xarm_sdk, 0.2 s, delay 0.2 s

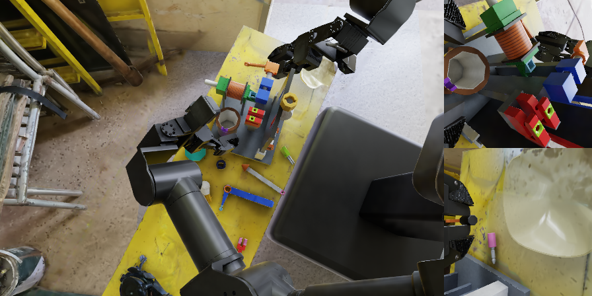R 366 -172 53, 56 16 -81, -27 96 0, 13. L 402 52 109, -37 -62 -70, -86 51 1, 75. Camera 314 268 913, 9 -18 -98, -90 -44 0
right.set_servo_cartesian([366.1, -172.1, 52.9, 179.7, 35.5, -164.8])
right.set_gripper_position(137)
left.set_servo_cartesian([402.4, 52.2, 108.7, 179.6, -46.0, -120.4])
left.set_gripper_position(778)

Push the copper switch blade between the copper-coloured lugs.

right.set_servo_cartesian([339.2, -158.6, 79.8, 179.7, 27.3, -166.3])
right.set_gripper_position(0)
left.set_servo_cartesian([418.6, 103.9, 116.8, 179.4, -44.2, -112.2])
left.set_gripper_position(732)
